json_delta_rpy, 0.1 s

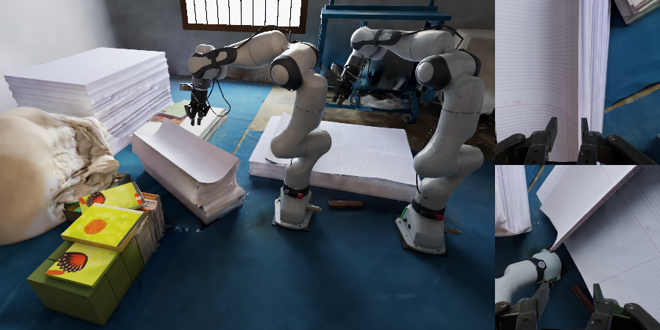R 401 134 389, -43 30 -85, 68 -51 -52, 56. L 118 789 332, -21 14 -97, 83 -49 -26, 32. Camera -1055 219 938, 80 21 -56, 25 -97 -1

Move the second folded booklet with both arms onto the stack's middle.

{"right": {"position": {"x": 0.5, "y": -0.3, "z": 0.5}, "rotation": {"roll": 0.0, "pitch": 0.1, "yaw": 0.3}, "grip": 0.63}, "left": {"position": {"x": 0.0, "y": 0.3, "z": -1.2}}}
